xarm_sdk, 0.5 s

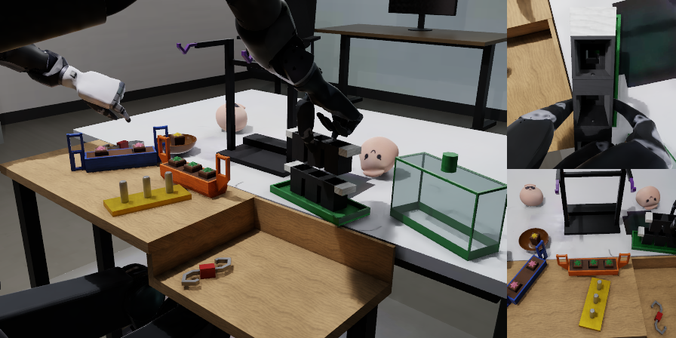R 601 -238 121, 2 15 -99, 98 -18 -1, 35, tips -4 92 169, -5 145 185, -15 93 120, -33 96 122, -55 97 119. L 535 342 82, 58 14 -81, 24 -97 0, 34, tips -1 109 159, -1 165 168, 8 104 106, 27 105 107, 46 109 110. Camera -155 -801 418, 67 66 -34, 70 -72 -1
right.set_servo_cartesian([600.5, -238.4, 121.5, -179.5, -8.7, 79.6])
right.set_gripper_position(340)
right.move_thumb(-3.6, 91.9, 169.2)
right.move_index(-4.5, 144.8, 185.5)
right.move_middle(-15.5, 92.8, 119.7)
right.move_ring(-33.3, 95.6, 122.1)
right.move_little(-54.7, 96.5, 119.4)
left.set_servo_cartesian([534.7, 341.7, 82.2, 179.6, -36.3, 14.1])
left.set_gripper_position(323)
left.move_thumb(-0.7, 108.7, 158.9)
left.move_index(-0.5, 165.2, 167.6)
left.move_middle(8.4, 103.8, 106.2)
left.move_ring(27.1, 104.9, 106.9)
left.move_little(45.7, 109.4, 109.6)

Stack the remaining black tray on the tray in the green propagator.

right.set_servo_cartesian([606.8, -229.4, 112.9, -180.0, -9.0, 79.2])
right.set_gripper_position(0)
right.move_thumb(-3.5, 91.8, 169.2)
left.set_servo_cartesian([534.8, 341.8, 82.3, 179.6, -36.3, 14.1])
left.move_thumb(-0.7, 109.0, 158.8)
left.move_index(-0.5, 165.6, 167.6)
